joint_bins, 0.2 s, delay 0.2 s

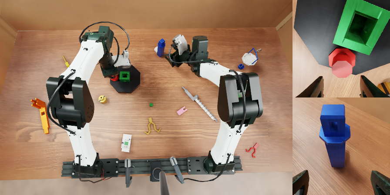R joints 7 125 78 10 -31 -20, 542 -104 82, 62 59 -52, 68 -73 -2, 70. L joints -9 126 106 -68 1 65, 430 190 82, 2 -2 -100, -95 -31 -2, 42. Camera 61 25 785, 32 0 -95, -2 -100 -1

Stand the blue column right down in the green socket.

129 129 128 129 129 129 188 128 128 128 128 128 128 112
